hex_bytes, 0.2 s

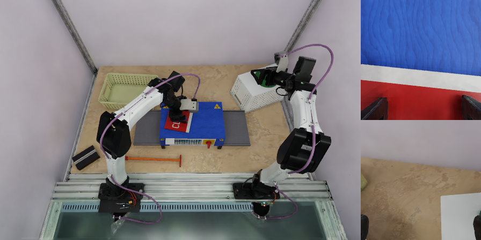R 350 657 624, -49 39 78, 87 28 41, 88. L 14 795 479, 46 89 0, -9 4 -100, 61. Camera 949, -1 87 50, 100 1 0

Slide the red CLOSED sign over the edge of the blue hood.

8008008008008008000007C37FE7E48038017F5511
